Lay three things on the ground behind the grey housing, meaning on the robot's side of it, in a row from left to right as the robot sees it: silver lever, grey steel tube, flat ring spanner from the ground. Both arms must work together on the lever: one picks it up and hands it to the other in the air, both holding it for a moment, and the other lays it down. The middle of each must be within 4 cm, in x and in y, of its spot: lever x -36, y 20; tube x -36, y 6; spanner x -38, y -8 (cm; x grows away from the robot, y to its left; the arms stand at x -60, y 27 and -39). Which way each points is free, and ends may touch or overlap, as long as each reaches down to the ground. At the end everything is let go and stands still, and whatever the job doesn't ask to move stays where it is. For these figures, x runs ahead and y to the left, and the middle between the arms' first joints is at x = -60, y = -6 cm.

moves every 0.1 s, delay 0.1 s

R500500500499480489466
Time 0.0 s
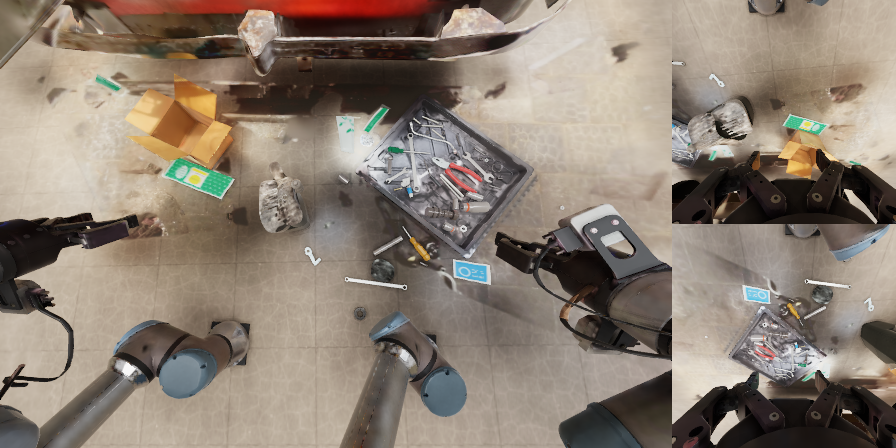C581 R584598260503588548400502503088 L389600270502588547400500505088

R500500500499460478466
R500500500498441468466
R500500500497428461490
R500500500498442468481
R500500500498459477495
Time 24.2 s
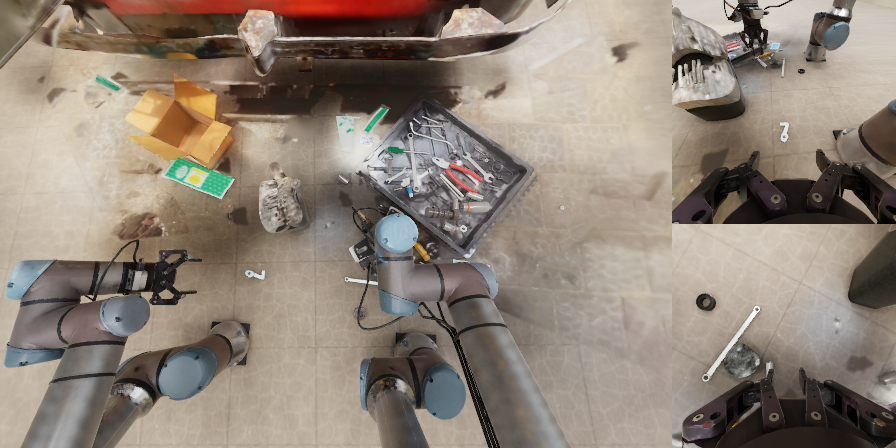C581 R529681262499600501452499588042 L394664235558581496494500400088

R553537491
R537526492
R523516493
R512509495
R506505497
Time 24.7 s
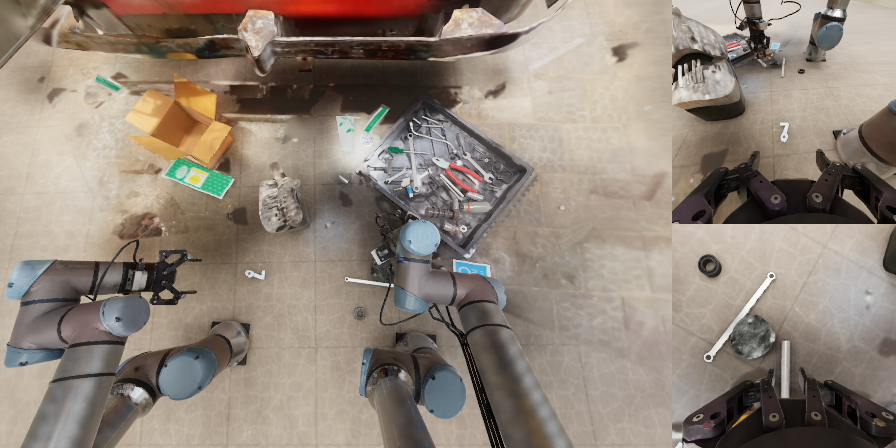C581 R543690261500600500450500587042 L394664235558581496494500400088

R503503498
R501503498
R501502498
hold
hold
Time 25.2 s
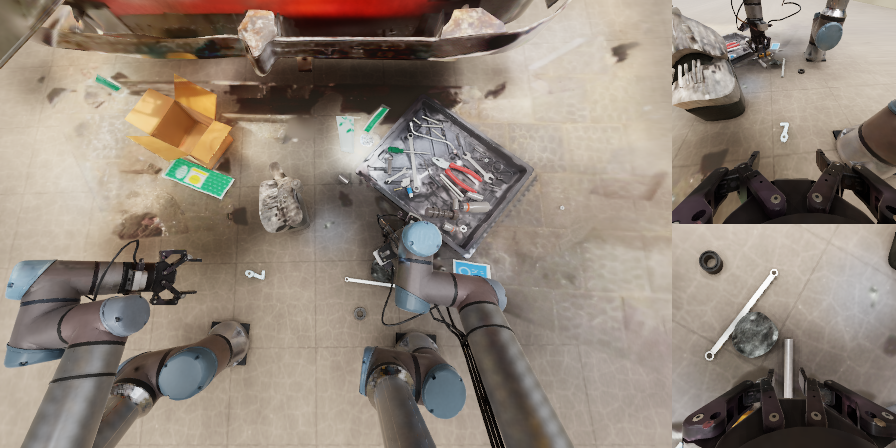C581 R545691260500600500450500587042 L394664235558581496494500400088

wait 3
R498505502
R497510503
R497515503500501500500
R497518503
R497520502
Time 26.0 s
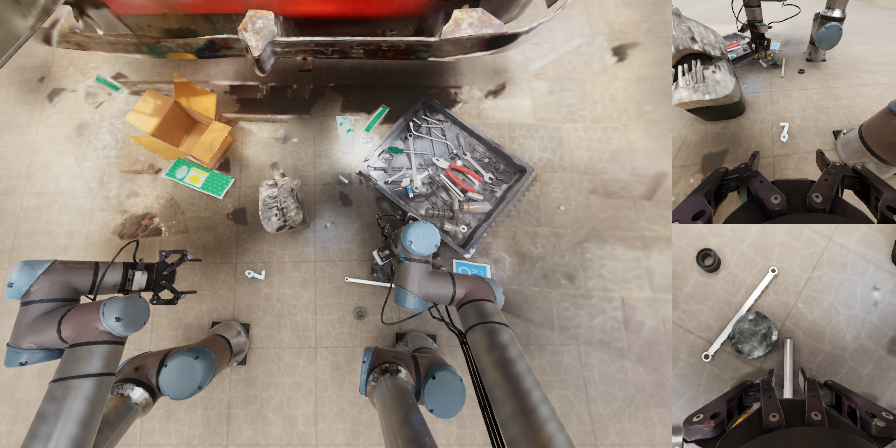C581 R544693260500600500451500587042 L394664235558581496494500400088

R498521502
R499518501
R499514501
R499510500
R499507500
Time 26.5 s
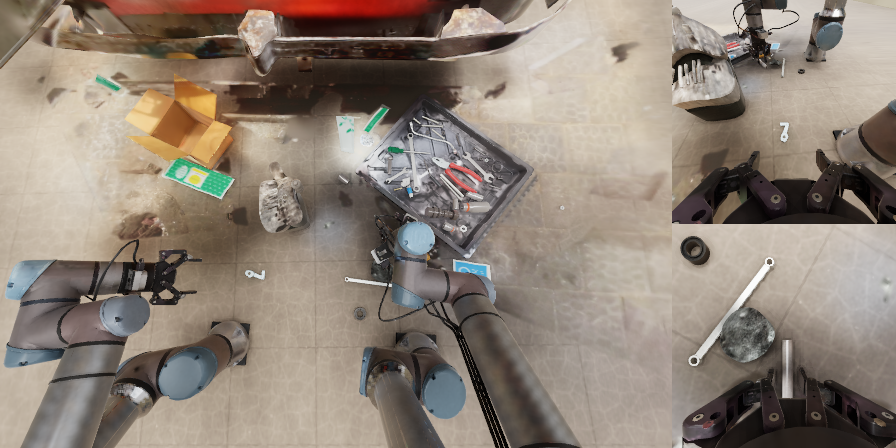C581 R544699261500600500451500587042 L394664235558581496494500400088

R499504500500500500460
R499502500500500500460
R500501500500500500460
hold
R500500500500500500473
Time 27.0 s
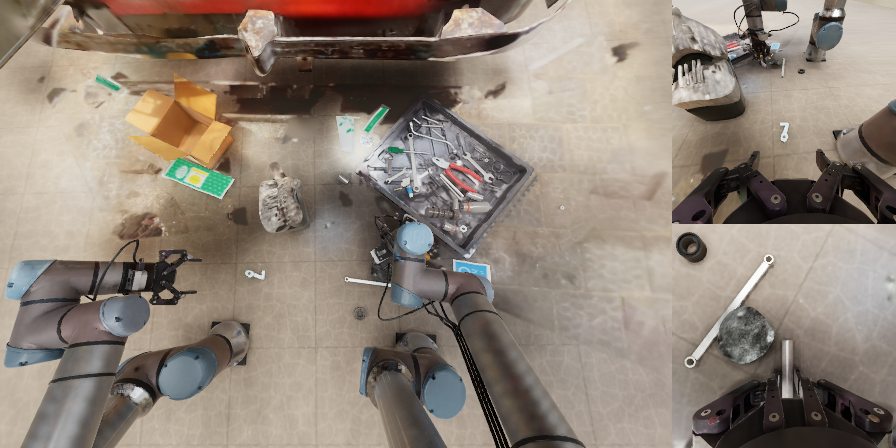C581 R544700261500600500451500587022 L394664235558581496494500400088

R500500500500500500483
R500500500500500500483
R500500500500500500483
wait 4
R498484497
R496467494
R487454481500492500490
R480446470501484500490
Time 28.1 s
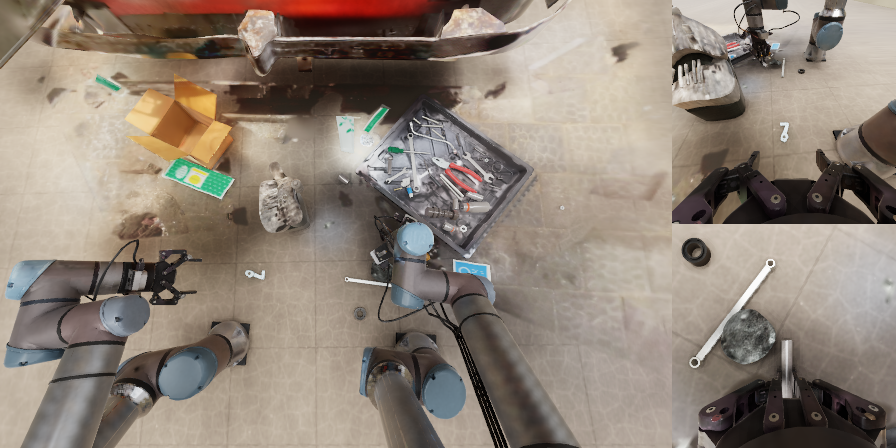C581 R543697260500600499451501587017 L394664235558581496494500400088

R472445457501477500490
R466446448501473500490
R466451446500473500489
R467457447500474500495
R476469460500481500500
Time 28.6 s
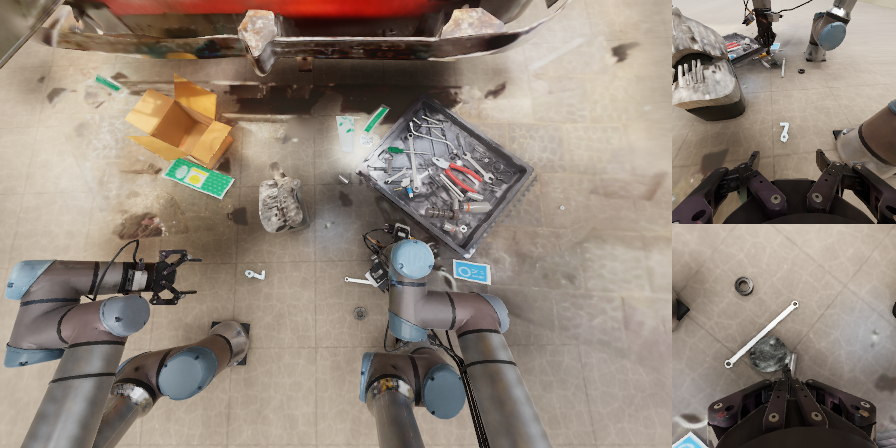C581 R535682248500600500433500575000 L394664235558581496494500400088

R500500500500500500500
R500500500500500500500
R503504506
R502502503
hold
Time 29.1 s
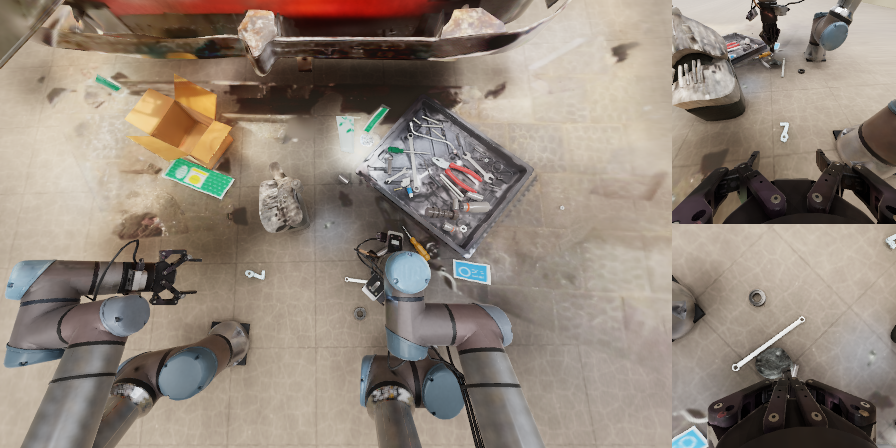C581 R532678243500600500428500569000 L394664235558581496494500400088

hold
hold
R500500500500500500538
R500500500500500500538
R500500500500500500538
R500500500500500500537
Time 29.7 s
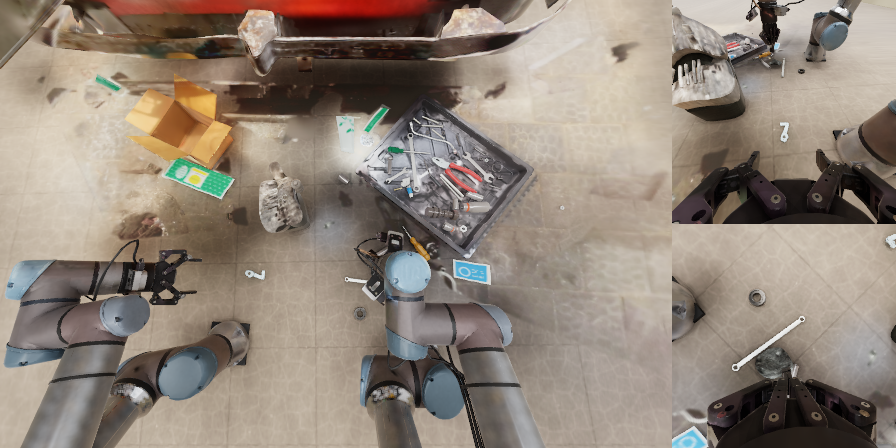C581 R532678243500600500428500569008 L394664235558581496494500400088

R500500500500500500523
R500500500500500500509
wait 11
R506507510500505500500
R518525529500517500500
R532543546500528500500
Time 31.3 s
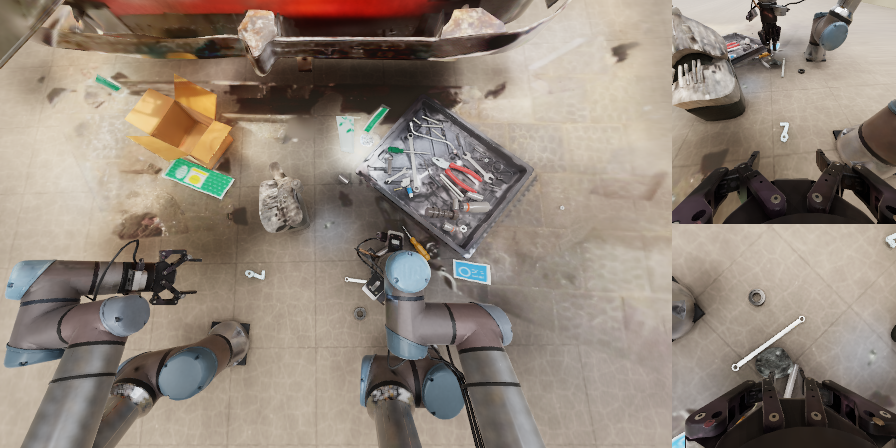C581 R533679244500600500429500570038 L394664235558581496494500400088

R536549548500531500500
R529540538500525500500
R520528524500517500500
R511516513500509500500
R506508506500505500500
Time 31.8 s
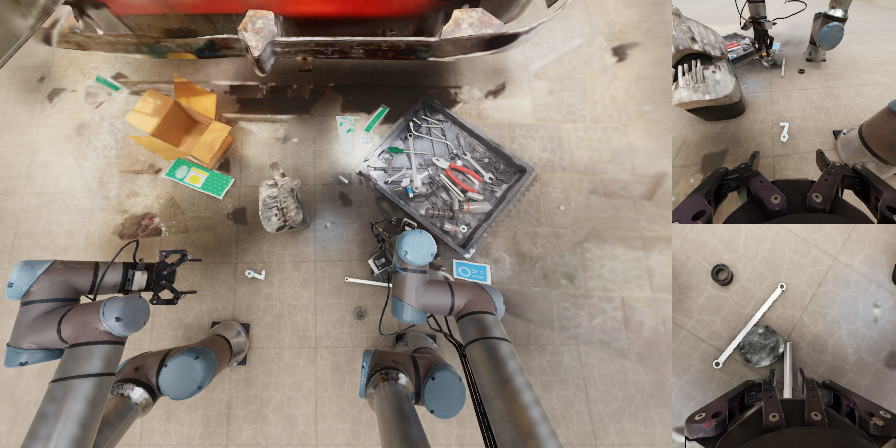C581 R541690255500600500448500586038 L394664235558581496494500400088

R503504503
R501502501
hold
hold
hold
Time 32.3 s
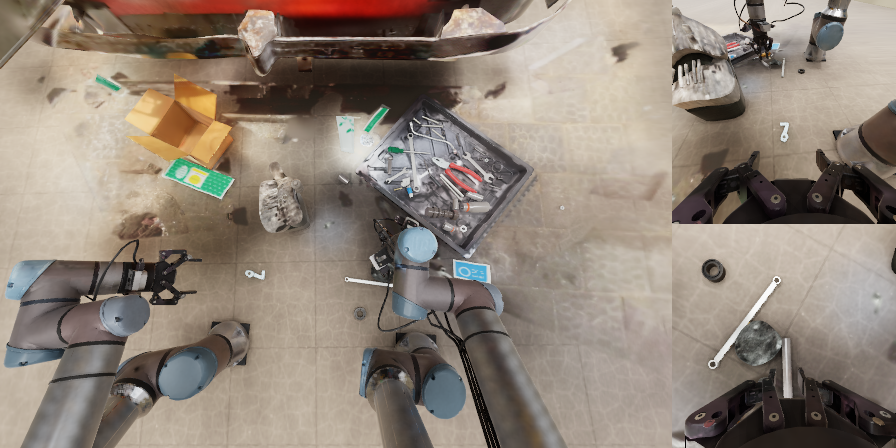C581 R542691257500600500451500587038 L394664235558581496494500400088

hold
R499504500500498500500
R498509500500497500500
R498514500500496500500
R498518500500496500500
R498520500500497500500
R499521500
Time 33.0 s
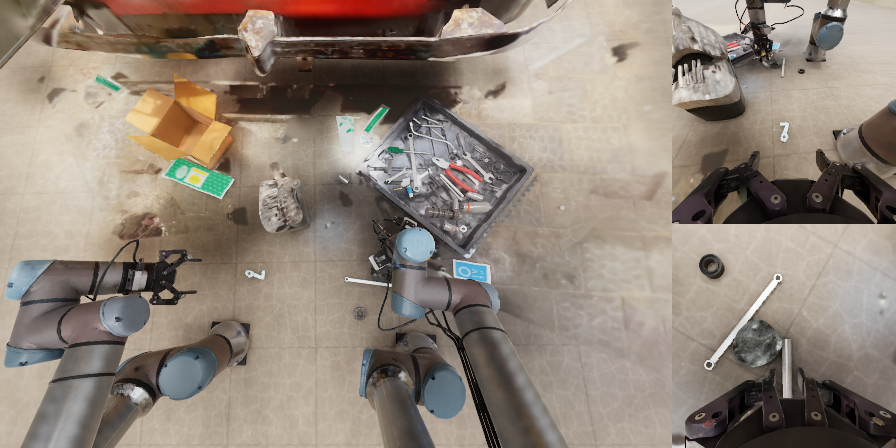C581 R542694257500600500449500586038 L394664235558581496494500400088

R499518500
R499514500
R499510500
R499507500
R500504500500500500462
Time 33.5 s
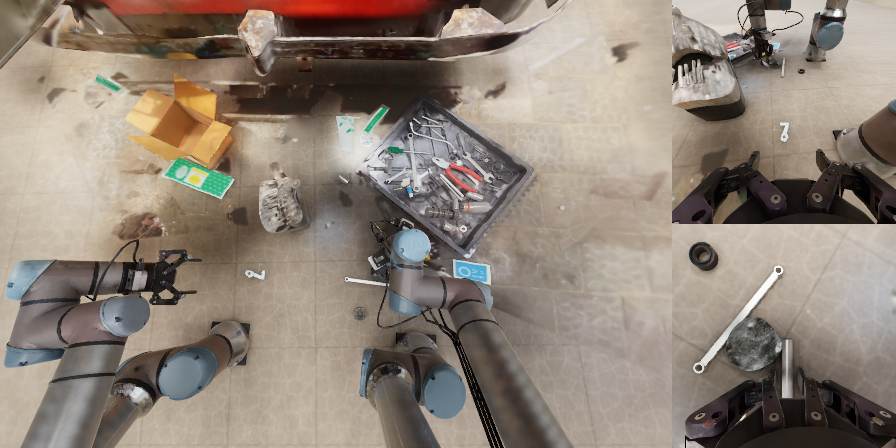C581 R542699257500600500448500586038 L394664235558581496494500400088

R500502500500500500462
R500501500500500500462
hold
R500500500500500500477
R500500500500500500484
